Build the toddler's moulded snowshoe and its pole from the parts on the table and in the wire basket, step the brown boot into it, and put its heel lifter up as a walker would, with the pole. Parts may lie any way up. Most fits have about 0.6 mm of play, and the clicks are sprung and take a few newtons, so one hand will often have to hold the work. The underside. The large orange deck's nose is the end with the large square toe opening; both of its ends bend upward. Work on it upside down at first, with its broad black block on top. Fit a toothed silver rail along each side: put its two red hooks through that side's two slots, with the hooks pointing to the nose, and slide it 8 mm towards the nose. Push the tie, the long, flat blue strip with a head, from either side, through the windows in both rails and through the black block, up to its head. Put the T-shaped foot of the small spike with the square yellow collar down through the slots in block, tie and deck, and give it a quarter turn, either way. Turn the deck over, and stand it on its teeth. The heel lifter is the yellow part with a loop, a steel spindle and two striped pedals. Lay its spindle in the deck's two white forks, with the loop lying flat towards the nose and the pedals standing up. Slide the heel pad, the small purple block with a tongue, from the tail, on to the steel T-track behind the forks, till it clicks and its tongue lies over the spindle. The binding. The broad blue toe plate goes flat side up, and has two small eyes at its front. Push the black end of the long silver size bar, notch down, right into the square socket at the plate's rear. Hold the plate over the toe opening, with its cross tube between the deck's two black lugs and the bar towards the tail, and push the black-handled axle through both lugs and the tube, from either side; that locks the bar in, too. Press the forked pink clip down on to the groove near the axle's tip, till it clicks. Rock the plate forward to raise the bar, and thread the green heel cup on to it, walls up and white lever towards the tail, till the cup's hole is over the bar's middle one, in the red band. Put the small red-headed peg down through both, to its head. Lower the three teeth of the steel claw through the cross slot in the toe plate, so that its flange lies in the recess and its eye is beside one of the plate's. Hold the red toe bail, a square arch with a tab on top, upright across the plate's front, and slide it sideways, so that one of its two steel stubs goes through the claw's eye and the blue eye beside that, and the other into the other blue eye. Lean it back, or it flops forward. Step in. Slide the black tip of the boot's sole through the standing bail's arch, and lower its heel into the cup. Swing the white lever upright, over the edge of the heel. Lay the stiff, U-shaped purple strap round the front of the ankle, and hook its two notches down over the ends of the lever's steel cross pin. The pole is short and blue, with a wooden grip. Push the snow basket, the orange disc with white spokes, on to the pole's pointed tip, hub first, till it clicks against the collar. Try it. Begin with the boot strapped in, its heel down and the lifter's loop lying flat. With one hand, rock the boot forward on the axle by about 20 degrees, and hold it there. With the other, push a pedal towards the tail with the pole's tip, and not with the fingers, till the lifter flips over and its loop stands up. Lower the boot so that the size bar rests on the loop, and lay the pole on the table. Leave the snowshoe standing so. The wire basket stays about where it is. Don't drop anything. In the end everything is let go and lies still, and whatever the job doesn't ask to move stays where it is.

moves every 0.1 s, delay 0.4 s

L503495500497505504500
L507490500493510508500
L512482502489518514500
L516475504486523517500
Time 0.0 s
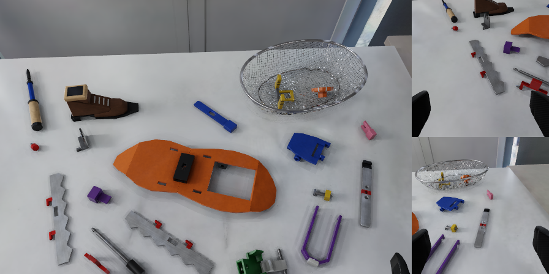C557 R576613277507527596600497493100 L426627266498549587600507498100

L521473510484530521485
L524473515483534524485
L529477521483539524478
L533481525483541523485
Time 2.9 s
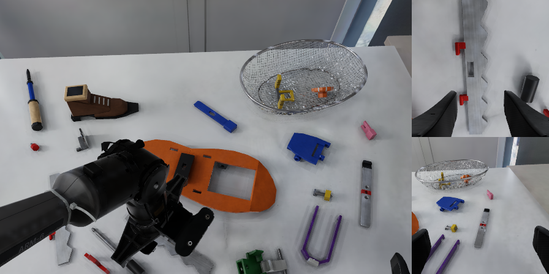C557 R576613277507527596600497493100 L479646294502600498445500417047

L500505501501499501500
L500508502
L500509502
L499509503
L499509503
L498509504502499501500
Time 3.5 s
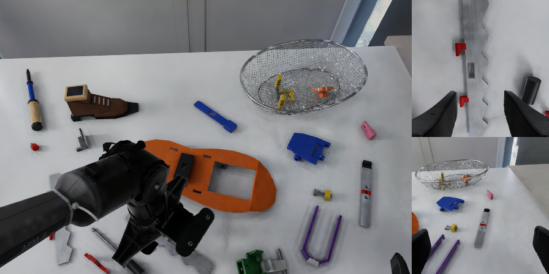C557 R576613277507527596600497493100 L479647294502600498445500416047

L498506503
L498506503
L499507502
L499508502
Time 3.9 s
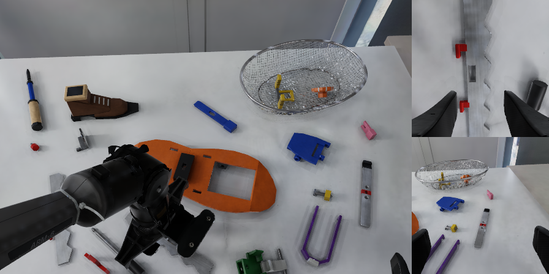C557 R576613277507527596600497493100 L479650295502600498446500416047

L499508501
L500508500
L500508500
L500508500
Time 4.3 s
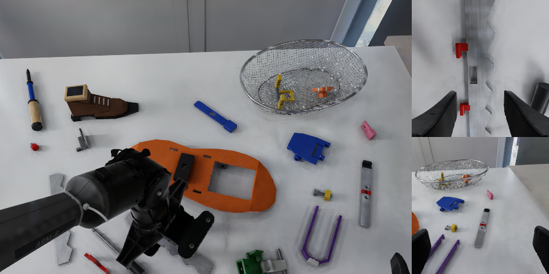C557 R576613277507527596600497493100 L479653295502600499446500416047

L499508501
L499506501
L499506501
L500506501
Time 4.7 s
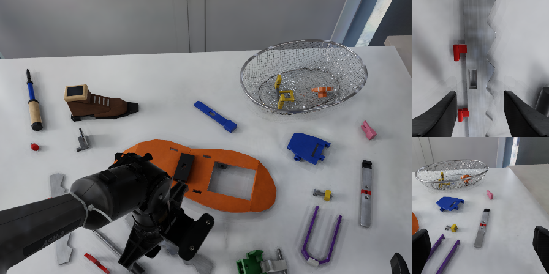C557 R576613277507527596600497493100 L479655295502600499446500416047

L500506500
L500505500
L499504500
L500500500
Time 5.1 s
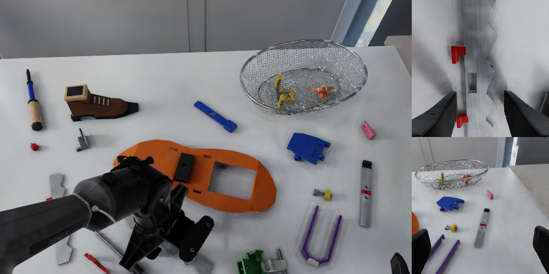C557 R576613277507527596600497493100 L479658295502600499446500416047

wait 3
L500500500500500500460
L500500500500500500460
L500500500500500500468
L500500500500500500474
